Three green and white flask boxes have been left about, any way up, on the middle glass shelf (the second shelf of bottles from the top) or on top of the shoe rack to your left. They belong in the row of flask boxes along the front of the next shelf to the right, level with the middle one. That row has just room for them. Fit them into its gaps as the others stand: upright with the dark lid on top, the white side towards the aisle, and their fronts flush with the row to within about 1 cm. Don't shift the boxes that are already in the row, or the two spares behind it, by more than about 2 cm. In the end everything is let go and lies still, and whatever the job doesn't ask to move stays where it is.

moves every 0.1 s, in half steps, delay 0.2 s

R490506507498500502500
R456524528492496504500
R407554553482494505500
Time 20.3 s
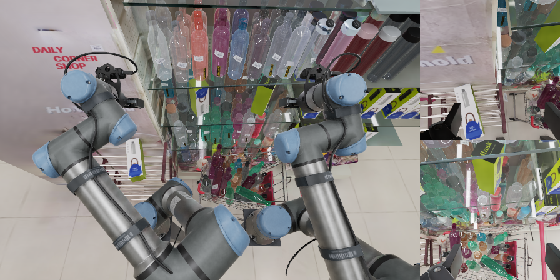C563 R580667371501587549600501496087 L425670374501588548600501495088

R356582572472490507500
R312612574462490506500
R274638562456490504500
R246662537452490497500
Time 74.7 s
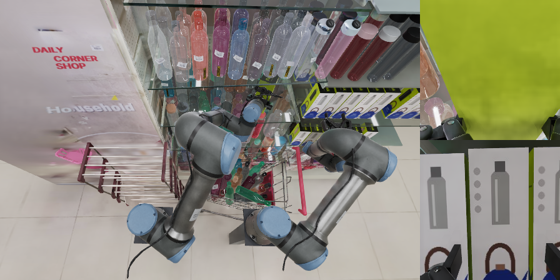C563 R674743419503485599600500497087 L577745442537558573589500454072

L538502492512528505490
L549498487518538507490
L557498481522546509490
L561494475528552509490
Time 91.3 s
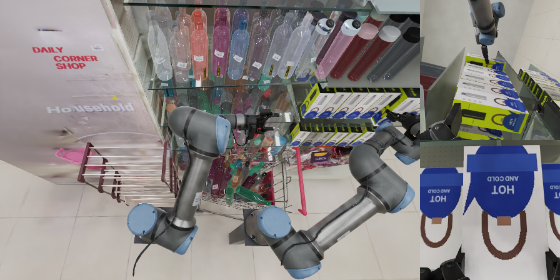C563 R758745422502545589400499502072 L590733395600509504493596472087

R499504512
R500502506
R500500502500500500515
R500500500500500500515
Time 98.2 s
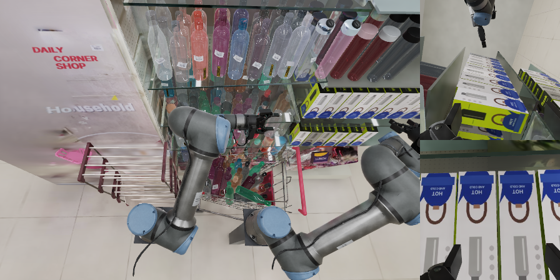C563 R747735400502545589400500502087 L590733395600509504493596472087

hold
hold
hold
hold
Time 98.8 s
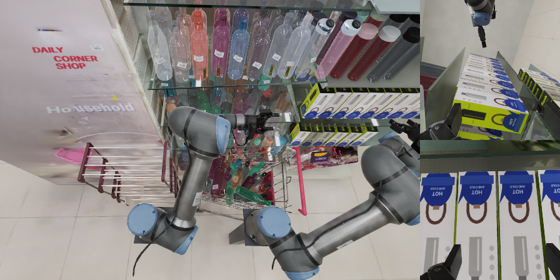C563 R747735400502545589400500502087 L590733395600509504493596472087

done
